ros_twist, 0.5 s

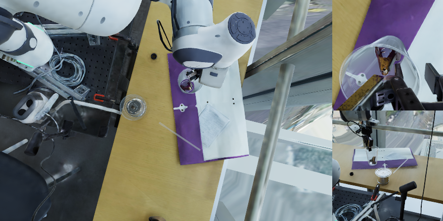R 644 50 107, -10 -9 -99, 70 70 -13, 34. Camera 569 -139 867, -1 4 -100, 97 25 0

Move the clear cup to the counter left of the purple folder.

twist: {linear: {x: 0.000, y: 0.001, z: 0.000}, angular: {x: 0.00, y: 0.00, z: 0.00}}
gripper: {position: 0.034}
